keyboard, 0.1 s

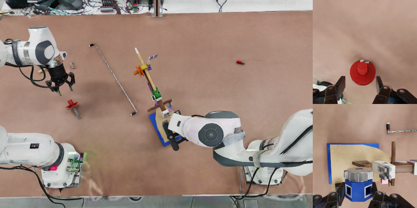R 92 855 213, -18 93 33, -42 -37 83, 46. L -501 927 410, -1 89 -46, 76 31 57, 55. Camera 1042, -1 94 34, 100 1 0

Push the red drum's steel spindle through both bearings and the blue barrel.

R> f3 w2 x41 L> x1
